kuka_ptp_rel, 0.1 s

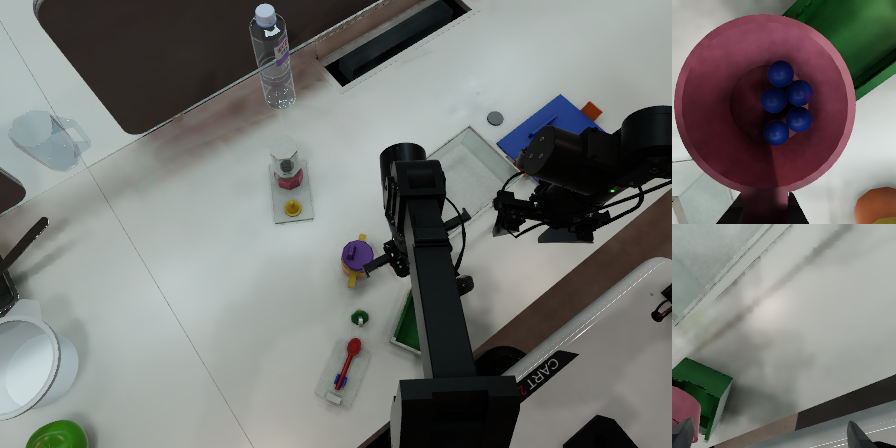R joints 41 91 80 -66 -5 80, 239 -74 136, 6 20 -98, -61 -77 -20, 76. L joints -33 116 101 -76 13 157, 300 62 91, -19 -17 -97, 15 97 -20, 20. Camera 206 291 772, 30 -21 -93, -57 -82 0

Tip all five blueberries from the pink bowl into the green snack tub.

R: GRIP(74.7)
L: PTP_REL {A1 1.33, A2 -4.95, A3 -7.23, A4 6.45, A5 2.50, A6 1.44}
L: GRIP(6.7)
